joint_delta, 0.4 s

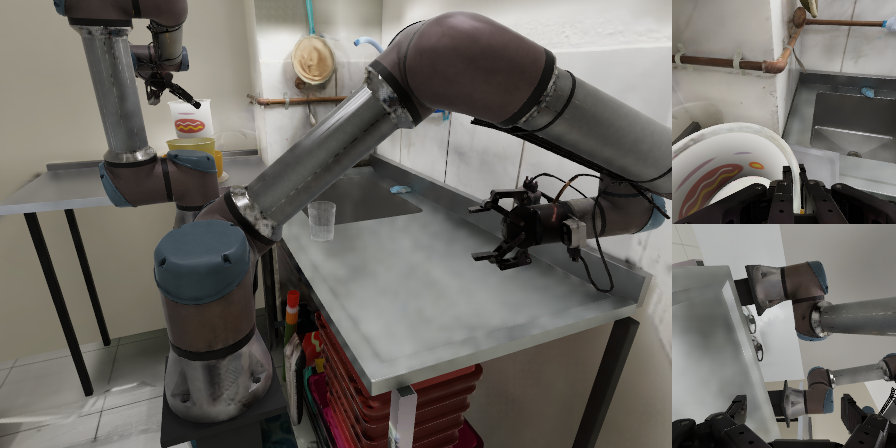R joints 76 -40 63 -33 -81 -80, 478 -230 151, -89 41 -18, -11 19 98, 88. L joints 184 -97 116 -121 -139 -104, 38 751 323, 74 19 -65, 23 -97 -3, 8. Camera 8 -755 442, 33 87 -38, 94 -35 0

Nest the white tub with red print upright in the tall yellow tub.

L517505497495498502492
